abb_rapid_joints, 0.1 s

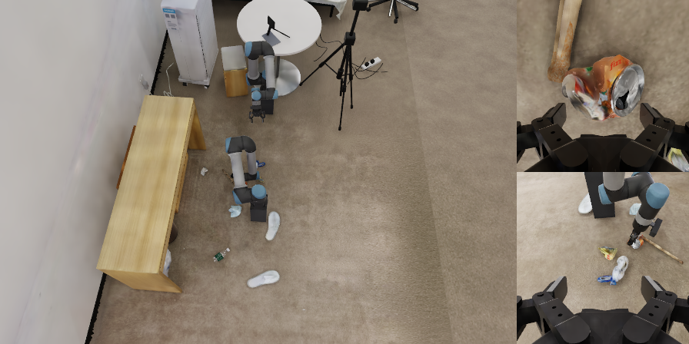R joints -262 -96 -115 -193 -91 -171, 63 -102 458, -11 71 -70, 99 3 -12, 85. L joints 104 -25 134 -189 -101 -47, 162 316 31, -23 12 -97, -47 -88 0, 85. Camera -81 1750 3136, 3 -45 -89, -100 -7 0
T_ROB_R: MoveAbsJ [-261.9,-95.6,-115.3,-193.5,-90.5,-170.6], vmax, fine, tool0;
T_ROB_R: g_MoveTo 84.7;
T_ROB_L: MoveAbsJ [104.0,-24.9,133.7,-188.6,-101.0,-47.1], vmax, fine, tool0;
T_ROB_L: g_MoveTo 84.9;

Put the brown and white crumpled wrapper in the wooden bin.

T_ROB_R: g_MoveTo 84.9;
T_ROB_L: MoveAbsJ [103.9,-24.5,133.3,-188.6,-101.0,-46.9], vmax, fine, tool0;
T_ROB_L: g_MoveTo 85.0;
